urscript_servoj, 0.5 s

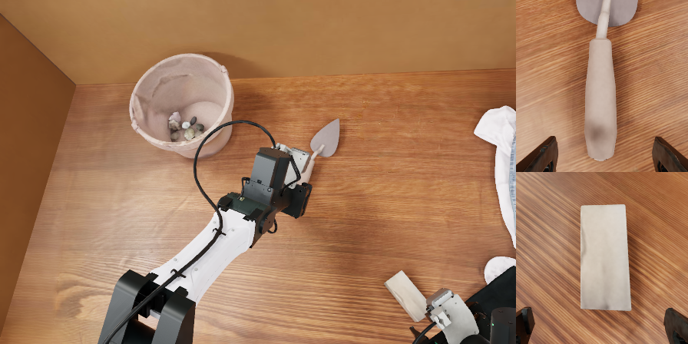R joints 2 36 16 -38 -22 -28, 176 -177 71, 47 39 -79, 61 -79 -4, 74. L joints -19 108 65 -13 4 1, 427 85 66, 50 -25 -83, -37 -93 6, 58. Camera 149 0 850, 36 20 -91, 9 -98 -18
servoj([0.0320, 0.6229, 0.2744, -0.6590, -0.3868, -0.4905]) # right
rq_move(54) # right
servoj([-0.3360, 1.8852, 1.1372, -0.2324, 0.0667, 0.0092]) # left
rq_move(98) # left

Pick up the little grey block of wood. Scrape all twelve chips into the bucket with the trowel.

servoj([-0.0950, 0.5398, 0.3930, -0.8528, -0.4791, -0.6396]) # right
rq_move(52) # right
servoj([-0.3248, 1.7410, 1.1027, -0.3130, 0.0746, 0.0212]) # left
rq_move(96) # left
